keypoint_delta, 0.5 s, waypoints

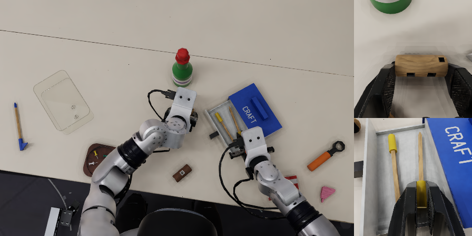R 171 954 204, -26 59 76, 94 -1 33, 9. L 19 957 269, 18 81 56, 96 -1 -30, 50. Camera 970, 0 97 25, 100 0 0

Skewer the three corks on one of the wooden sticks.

R505478496501498502482496499 L489476500483494508563498487
